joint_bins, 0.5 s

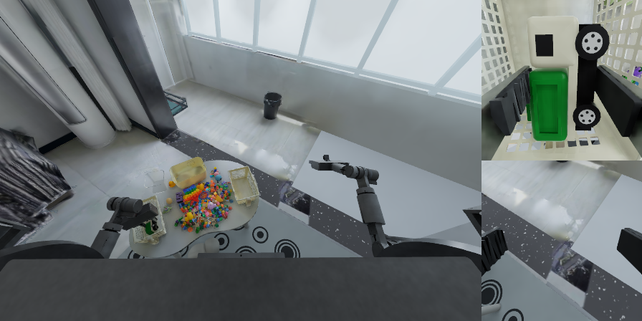R joints 108 -69 -71 -76 14 53 -9, 714 -493 223, 74 3 -67, 1 -100 -3, 96. L joints 88 88 -100 -94 3 93 -35, 382 514 90, 6 -5 -100, 46 -88 8, 49. Torso joints 11. Base. Camera 62 -2 1029, 64 0 -77, 0 -100 0

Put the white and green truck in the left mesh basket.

128 128 128 128 128 128 128 255 127 129 126 159 129 99 129 165 128 128 128 128
